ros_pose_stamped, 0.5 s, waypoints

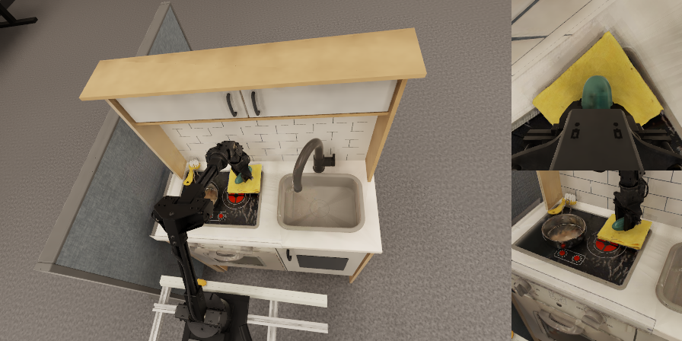R 397 -5 30, 0 -1 -100, -55 -84 1, 26. Camera 10 -251 764, 47 24 -85, 15 -97 -19
pose: {position: {x: 0.3975, y: -0.0050, z: 0.0303}, orientation: {x: 0.959, y: -0.285, z: 0.002, w: 0.004}}
gripper: {position: 0.0262}

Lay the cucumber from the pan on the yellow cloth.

pose: {position: {x: 0.3982, y: -0.0050, z: 0.0281}, orientation: {x: 0.959, y: -0.285, z: 0.003, w: 0.003}}
gripper: {position: 0.0000}
